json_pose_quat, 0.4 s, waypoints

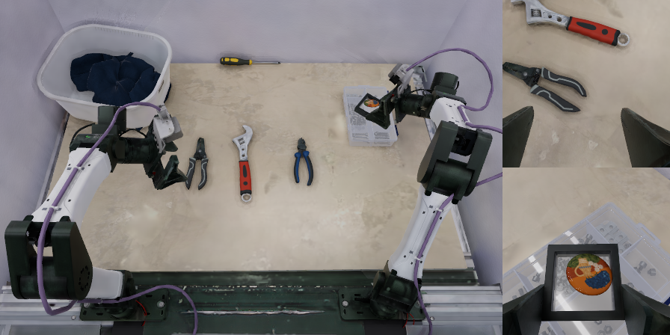R 541 -365 71, 56 70 -43, 78 -63 -1, 72. L 308 183 157, 30 -78 -54, -93 -37 1, 87. Camera -162 15 962, 49 -1 -87, -1 -100 1
{"right": {"position": [0.541, -0.365, 0.071], "rotation": [0.232, -0.765, -0.363, -0.479], "gripper": 0.072}, "left": {"position": [0.308, 0.183, 0.157], "rotation": [0.273, 0.728, -0.492, 0.392], "gripper": 0.087}}

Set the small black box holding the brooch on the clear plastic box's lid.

{"right": {"gripper": 0.086}, "left": {"position": [0.307, 0.184, 0.157], "rotation": [0.274, 0.729, -0.492, 0.391], "gripper": 0.088}}
